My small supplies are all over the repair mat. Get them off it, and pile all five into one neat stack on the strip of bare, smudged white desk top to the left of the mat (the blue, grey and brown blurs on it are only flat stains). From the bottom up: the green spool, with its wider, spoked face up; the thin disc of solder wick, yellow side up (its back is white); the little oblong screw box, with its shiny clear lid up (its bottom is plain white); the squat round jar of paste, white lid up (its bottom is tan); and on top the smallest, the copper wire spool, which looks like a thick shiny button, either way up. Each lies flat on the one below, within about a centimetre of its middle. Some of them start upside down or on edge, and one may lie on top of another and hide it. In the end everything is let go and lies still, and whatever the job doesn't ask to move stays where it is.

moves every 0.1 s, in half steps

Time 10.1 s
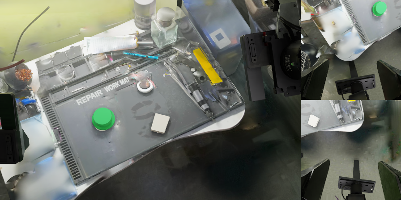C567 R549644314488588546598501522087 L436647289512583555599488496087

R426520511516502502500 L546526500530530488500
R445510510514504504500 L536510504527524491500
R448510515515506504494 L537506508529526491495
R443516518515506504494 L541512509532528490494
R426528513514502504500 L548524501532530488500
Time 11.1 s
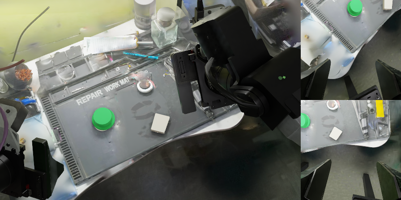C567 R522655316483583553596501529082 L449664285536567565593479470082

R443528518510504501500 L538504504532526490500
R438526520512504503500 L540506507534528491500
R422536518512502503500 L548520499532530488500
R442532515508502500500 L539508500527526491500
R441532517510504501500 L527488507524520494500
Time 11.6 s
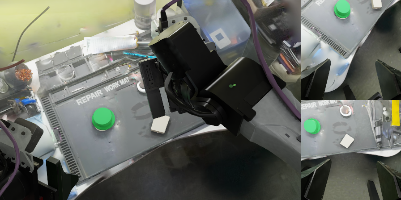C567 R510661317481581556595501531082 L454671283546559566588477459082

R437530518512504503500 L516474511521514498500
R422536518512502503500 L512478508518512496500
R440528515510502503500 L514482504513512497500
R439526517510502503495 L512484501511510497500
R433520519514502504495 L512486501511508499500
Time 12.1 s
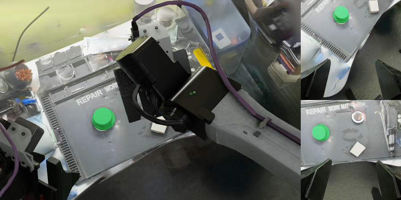C567 R498668318480579558594500533079 L455669285549555568587478455082

R418526521514500504500 L510486501509508498500
R431514518511502505500 L510488501509508498500
R429506524514502508500 L510488501509508498500
R425502525516502509500 L510488501509508498500
R408510525516500509500 L510488501509508498500
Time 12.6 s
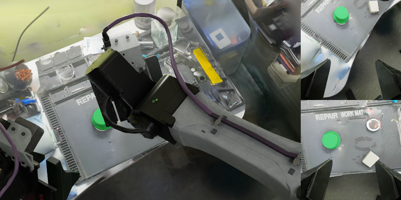C567 R485676320478577560593499536077 L455669285549555568587479455082

R426508519512500508500 L510488501509508498500
R433514519513502506500 L510488501509508498500
R440510521512504508500 L510488501509508498500
R434512521514502508500 L510488501507508498500
R441512517512502508500 L509490498507506498500
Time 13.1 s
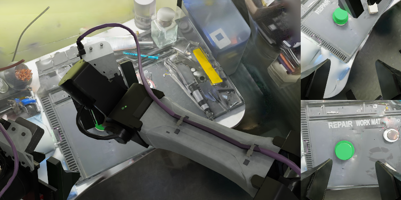C567 R474682321476575561592498538077 L456669285550554568586479454082

R458512516511502505500 L509490498507506498500
R471508515509504506500 L508490500507506498500
R477508515509504506500 L508492500506506500500
R482510512509504505500 L506492500506506500500
R485518508508504502500 L506492500506506500500
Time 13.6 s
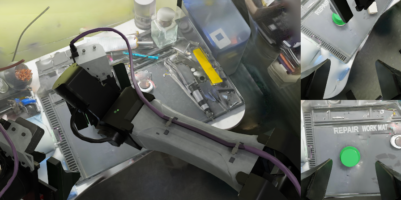C567 R470684322474573564592500539077 L456669285550553568586479453082

R491526504504504499500 L506492500504504499500
R494532500 L507492498505504497500
R496534499 L506492500505504497500
R498528499 L506492500505504497500
R498522499 L507492498505504497500
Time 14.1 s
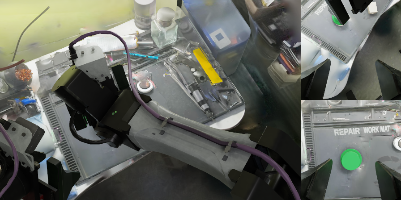C567 R469687323473572564592500539077 L456669285550553568586479453082

R498518499 L507492498505504497500
R501516498 L506492500504504499500
R501516498 L507492498504504499500
R501518498 L506492500504504499500
R501516498 L506492500504504499500
R501516498 L506492500504504499500
R501516498 L504492499504504499500
R501516498 L504492499504504499500
R501516498 L504492499504504499500
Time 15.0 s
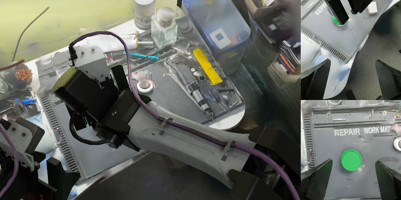C567 R469687323474572564592500538077 L456669285550553568586479453082

R501514498 L506492500504504499500
R501510498 L506492500504504499500
R500504500 L506492500504504499500
L504492499505504497500
L504492499505504497500
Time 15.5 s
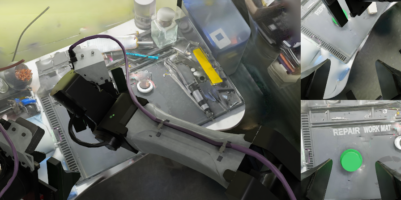C567 R469689323475572565593499537077 L456669285550553568586479453082

L506492500504504499500
L506494500
L504494499
R499520496 L502494499
R498534493 L504494499
R498542491 L504494499
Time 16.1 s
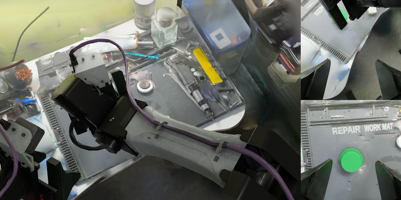C567 R469692322476572565593498537077 L456669285551553568586479453082

R496534493 L504494499
R494522498 L502494499
R493514502503500505500 L504494499
R495512503 L504494499
R496514501 L504494499
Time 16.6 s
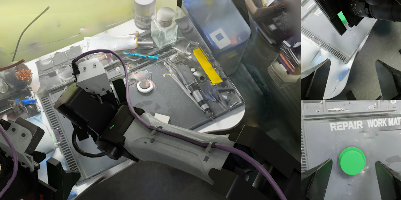C567 R469698321475572565593498537077 L456668285551553568586479453082

R496512501 L502494499
R496512501 L502496499
R498512501 L504496499
R498508501 L504494499
R498504501 L504494499
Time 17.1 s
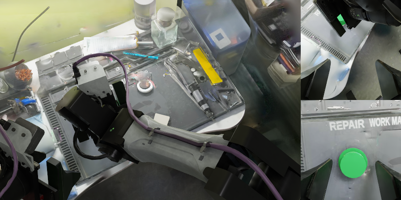C567 R469700321475572565593498537077 L456668285551553568586479453082

L502494499
L504494499
L504494499
L504494499
L504494499
L502494499
L502496499
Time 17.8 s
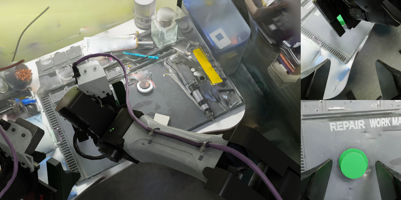C567 R469700321475572565593499537077 L456668285551553568586479453082

L504496499
L504496499
L504496499
L502496499
L504496499
L504496499
L504496499
L502496501
L502496501
L504496499
R500498500500500500492 L504496499
R500498500500500500492 L504496499
R500498500500500500484 L504496499
R500500500500500500484 L504496499
R500500500500500500484 L502496501
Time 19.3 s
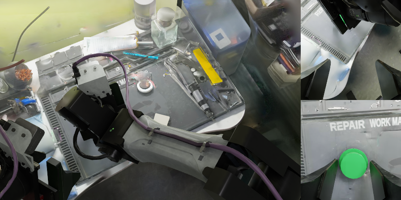C567 R469700321475572565593499537057 L456668285551553568586479453082

R500500500500500500484 L502496499
R500500500500500500484 L504496499
R500498500500500500484 L504496499
R500498500500500500492 L504496499
R500498500500500500492 L502496499
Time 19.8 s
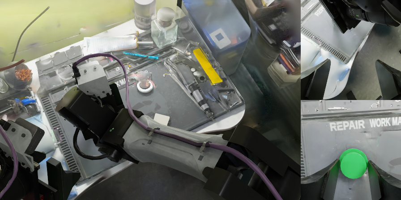C567 R469700321475572565593499537050 L456668285551553568586479453082

R500500500500500500492 L504496499
L504496499
R500496500 L504496499
R500490500 L502496501
R500460500 L502496501
R500432500 L504496499
R500424500 L504496499
R499396502500500506490 L504496499
R501374502501500513490 L502496499
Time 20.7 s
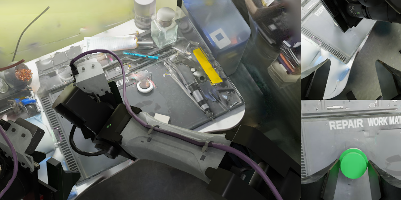C567 R470697320477574564593496537050 L456668285551553568586479453082

R501380502500500515490 L504496499
R507380506497500526490 L504496499
R515394504492500537490 L504496499
R530408504485500546490 L502496501
R540420505483500553490 L502496501
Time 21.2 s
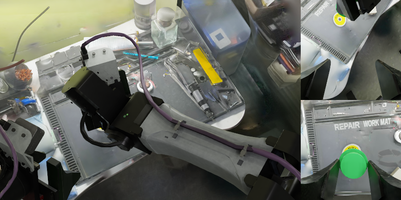C567 R474685320469573561593510536050 L456668285551553568586479453082

R531424507482498559490 L504496499
R517422505485496564490 L504496499
R510416503485494569490 L504496499
R508412502487494569490 L502496499
R508408502487492571490 L504496499
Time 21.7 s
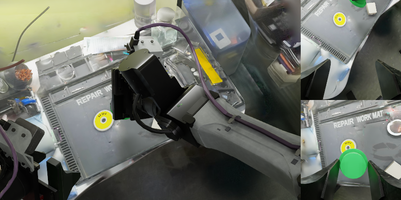C567 R483682322452570553588540527050 L456668285551553568586479453082

R508404502489492572490 L504496499
R510404501489492572490 L504496499
R511402499491492570490 L502496501
R511400499491490570490 L502496501
R511396497493490571490 L504496499
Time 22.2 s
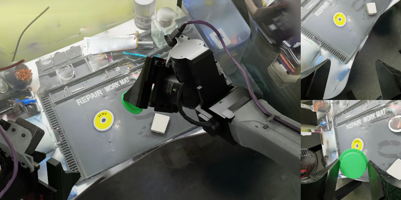C567 R489678323435559547573566517050 L456668285551553568586479453082

R514396495493490571490 L529492506512514493500
R518394495495490571490 L553486510522526487500
R521392493495488571490 L575482521529534483500
R522390494498488570490 L583472529533538478500
R523388492499488570490 L582466543535538477500
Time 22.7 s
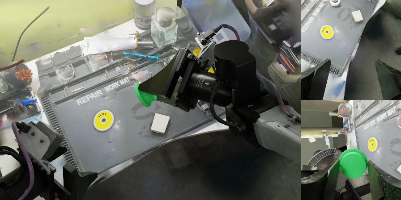C567 R496672325418537544543590503050 L466668287565541564575482436082

R524390490500488568490 L578460555537536477500
R526396488499488566490 L575462566535536477500
R530404489500488562490 L572462571535534477500
R522424487501488548490 L551460557532526482500
R523436485501488542490 L548458559534524482500
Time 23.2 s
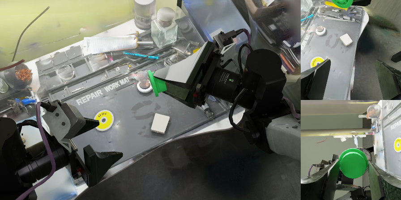C567 R501662326411512544511599495050 L479667299581523554558484420082

R523440485502488540490 L551452564536526483500
R524448488503490536490 L550462559529526483500
R520466487503490526490 L546456560529524485500
R512476485508490517490 L539440562535520487500
R509482484511490511490 L538442558532520488500
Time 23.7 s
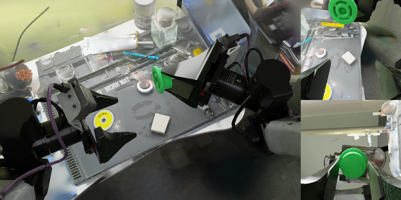C567 R503659326410499543495599491050 L486666309589510544545490411082

R508490486511492507490 L532454548526516488500
R509492488509494505490 L527462536519514491500
R509490488509494505490 L522466527514510494500
R509494490510494503490 L519470520512508495500
R509500490510494503490 L519476515507506496500
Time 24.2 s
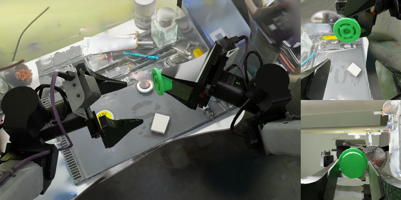C567 R503661325409497542493599492050 L490663314592503539539497408082

R509504490508494502490 L519484515503504497500
R509504490508494502490 L519486515
R509502490510494503490 L520488518
R509500490510496503490 L518488517
R509494490510496503490 L512490518
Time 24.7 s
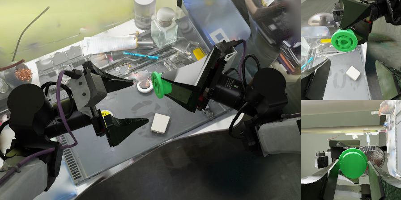C567 R503664325409497542493599492050 L493662314593502536536498407082

R511488491510496503490 L507490519
R510484492510496503490 L505490518
R508486492508496502490 L505490518
R508488492506496502490 L504492518
R510488492506496502490 L504490518
R508488492506496500490 L505490518
R508488492506496500490 L505492518
R510488492506496500490 L505492518
R510488492506496502490 L504492518
R508488492506496502490 L504490518
R508488492506496500490 L504490518
R508488492506496500490 L505490518
R508488492506496500490 L505490518
R508488492506496502490 L504490518
R508488492506496502490 L504490518
R508488492506496502490 L504490518
R508488492506496500490 L520488526500498500500
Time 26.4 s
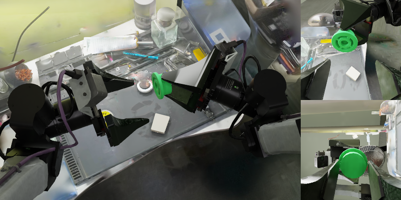C567 R503664325409497542493599493050 L493662315593502536536498407082

R508488492506496500490 L532486534
R508488492506496500490 L537490533498500501500
R506488491506496502490 L528502528493498502500
R506488493506496502490 L520508526491496504500
R506488493508496502490 L518512524490494506500
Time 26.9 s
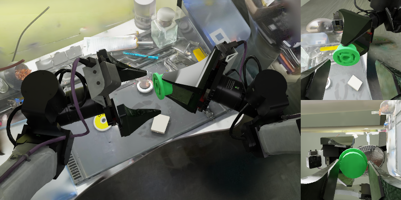C567 R504664325409497542493599493050 L499658318595501532532500405082

R506488493508496500490 L519512522490494506500
R506488493506496500490 L517514521492496506500
R506490493506496500490 L513514522493494504500
R506490493506496502490 L511514522495494505500
R505490495506496502490 L512514518495494505500
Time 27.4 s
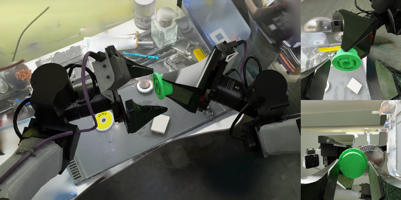C567 R504664325409496542493599493050 L502659319595503531532499405082

R505490495506496500490 L510512517495496505500
R507490496504496499490 L506510516495496503500
R507492496 L502512515495494503500
R505492495 L502510515497494503500
R505492495 L501510513497494503500
R505492495 L501510513497494503500
R505490495 L501510513497496503500
R505490495 L503510513497496503500
R505492495 L503510513497496503500
R505492495 L503508513497496503500
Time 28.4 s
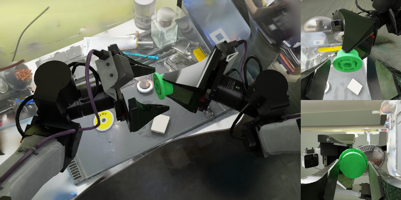C567 R504664325409496541493600494050 L503659320595504531532498405082

R505490495 L501508511497496503500
R505490495 L501508511497496503500
R505490495 L501508511497496503500
R505492495 L501508511498496501500
R505492495 L503508511
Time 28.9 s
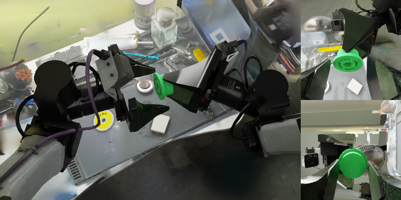C567 R504664325409496541493600494050 L503659320595504531532498405082

R503492497 L501508511
R503492497 L501506511
R503492497 L503506511
R503492497 L503506511
R503490497 L502510515498494501500
R503490497 L501514521497494503500
R503492497 L500516523497492503500
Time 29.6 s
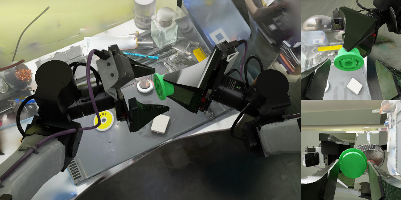C567 R504664324409496541493600494050 L503660320595505532532497405082

R502492499 L500512523497492503500
R502490499 L499508520499492504500
R502490499 L498504514499496502500
R502492499 L498504508
R502492499 L498504508
R502492499 L500504508
R502490499 L498504508
R502490499 L498504508
R502492499 L498504508
R501492498 L498504508
R501492498 L498504508
R501490498 L500504508
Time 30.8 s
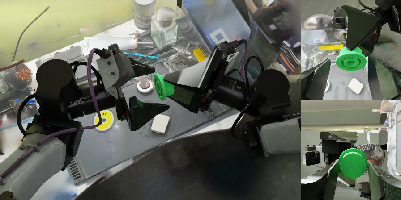C567 R504664324409496540493600493050 L503661321594505532533497406082

R501492498 L500504508
R501492498 L500502508
R501492498 L500502506
R501492498 L500502506
R501490498 L500500506
R501492498 L500502506
R501492498 L500502506
R501490498 L500500506
R501490498 L500500506
R501490498 L500500506
R502490501 L500500506
R502490499 L500500506502500501492
R500492500 L501500504502500501492
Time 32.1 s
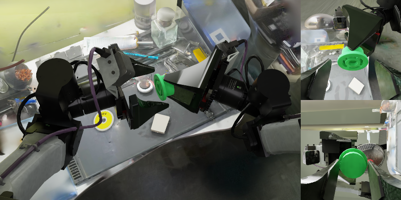C567 R504664324408496540493600493050 L503661322594506533533497406077

R500492500 L499504502500500500484
R500494500 L499504502500500500484
R500494500 L499504502500500500484
R500494500 L499504502500500500484
R500494500 L499504502500500500484
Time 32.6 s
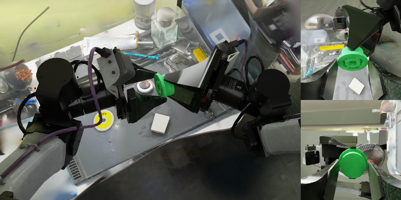C567 R504664324409496540493600493050 L503661322594506533533498406054

R501494498 L499504502500500500484
R501492498 L499504502500500500492
R501492498 L499504502500500500492
R501492498 L499502502500500500492
R501492498
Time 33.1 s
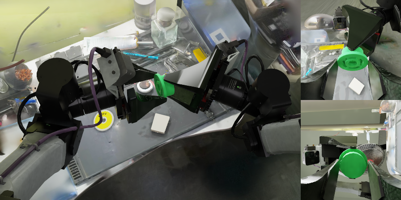C567 R505664324409497540493600493050 L503661322594506533533497406054

R501492498
R501492498
R501492498
R501492498
R501492498
R499492498
R499492498
R499492498
R499492498
R499492498
R499492498
R499492498503500503525
R499494498503500503525
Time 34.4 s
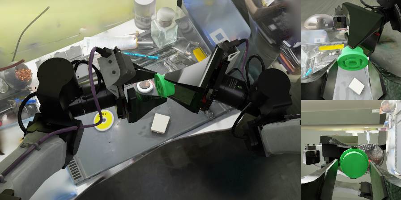C567 R505663324409496540493600495065 L503661322594506533533497406054

R500496500501500502519
R499506502 L499494498
R499506502 L499494498
R498508501 L501494498
R498508499 L501494498
R526510488 L472494488500498500490
R554512477496500499500 L446494479
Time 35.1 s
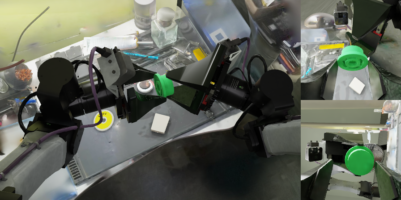C567 R506662323409494540493600497075 L502662323594506534535497406054

R565512474 L436494470
R565512476499498489500 L433496457494492507490
R558516477499494479500 L442498445491490512490
R553522479501494465500 L442510441483482518490
R550536483500494454500 L438526446475476522490
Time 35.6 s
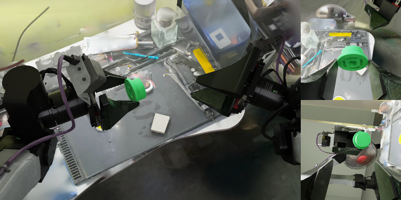C567 R520657319409499541502600508075 L488661319589513545545497411054

R545550487496492447500 L435542449468470526490
R543556493492492444500 L433552451463468529490
R546560490491494444500 L433556449462470531490
R551562481489494441500 L431552448462472533490
R554558475491494442500 L433546451463474536490
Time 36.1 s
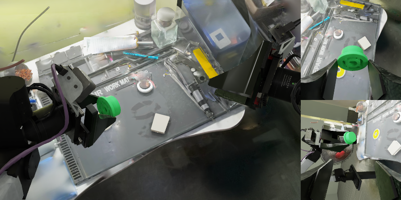C567 R529658320412523541533593519075 L475669312573538556564491424054

R555554474492496440500 L432532452467478539490
R555554472492496440500 L434522455469482539490
R556550470494496440500 L432520452469484539490
R559542473495496441500 L433522451467486539490
R561538473497496441500 L435522449464488540490
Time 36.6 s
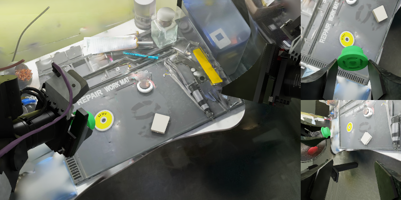C567 R538661319424548543562575525075 L462674307553565554575495434054

R561532475497496441500 L435524449462492539490
R563530476500496440500 L435528449460494539490
R565528476500496440500 L434532445458498538490
R565526476500496440500 L437532443456500538490
R564524478500496440500 L437526443457502536490
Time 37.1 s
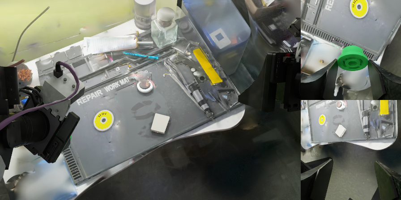C567 R549662317443567548582547532075 L450679302532586539577500437054

R564522480502498440500 L439524444455504535490
R564520480502496440500 L437522443455506535490
R561518481502496440500 L437520441453508535490
R562516484502496440500 L443524443454510531490
R560514485501496444500 L451526445460508526490
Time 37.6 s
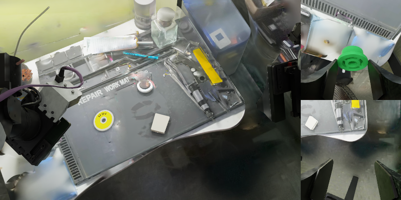C567 R559663316467577554592515536075 L439685297513598517574502433054

R550514485498498454500 L464518451468506518490
R535516487494498469500 L478516459478504511490
R521520485489500480500 L489516466484502506490
R512522485485500488500 L496520470487500503490
R509522484486500490500 L498526470487500501490
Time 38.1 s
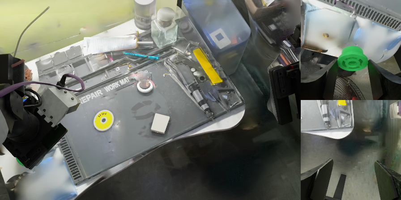C567 R563662316476578558593501536075 L435688295506599510573502432054

R506522485486498492500 L500530471488500499490
R504522485486498492500 L501530473490500499490
R504522485485498494500 L501528475492500500490
R504522485485498494500 L500526477492500500490
R502522484485500494500 L500520477492500500490
